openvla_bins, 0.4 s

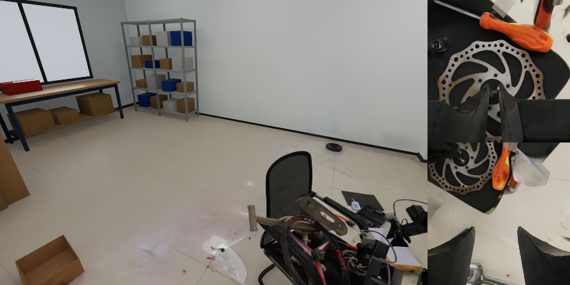R 959 534 1137, -65 52 56, 40 -39 83, 50. L 806 632 1162, 19 14 97, 98 6 -20, 11. Camera 1127, 0 -90 -43

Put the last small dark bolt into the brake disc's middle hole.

128 128 128 128 128 128 148 129 137 144 124 126 130 0
